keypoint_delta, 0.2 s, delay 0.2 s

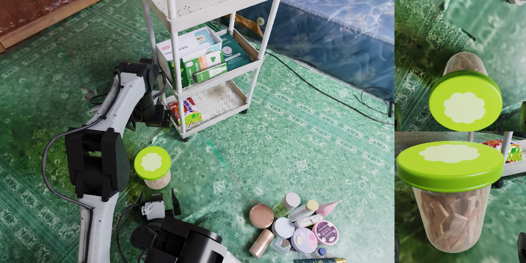R -137 797 252, -12 20 97, 99 -2 13, 98. L -159 667 431, -4 100 1, 100 4 -4, 98. Camera 907, 0 85 53, 100 0 0

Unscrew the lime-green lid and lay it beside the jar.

R493532517500494502500494502 L501539499511498495501504495
